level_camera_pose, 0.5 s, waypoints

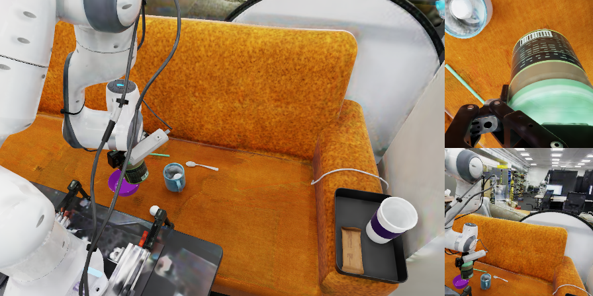R -308 857 601, -16 99 2, -66 -10 -75, 83. Camera 1065, 0 79 61, 100 0 0
R423714400484599502434490425083

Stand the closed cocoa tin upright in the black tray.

R474698379497600509403499476043
